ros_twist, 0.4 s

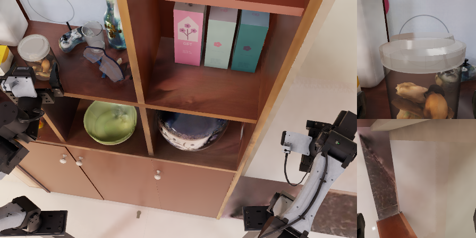R 162 -465 224, 43 -1 -90, 89 -19 43, 98. L 308 288 442, 100 -1 9, 0 -100 -3, 98. Camera -243 -73 1215, 45 -1 -89, -2 -100 0

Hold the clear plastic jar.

right_twist: {linear: {x: 0.000, y: 0.000, z: 0.000}, angular: {x: 0.00, y: 0.00, z: 0.00}}
right_gripper: {position: 0.098}
left_twist: {linear: {x: 0.032, y: 0.001, z: -0.004}, angular: {x: -0.02, y: 0.00, z: -0.01}}
left_gripper: {position: 0.098}
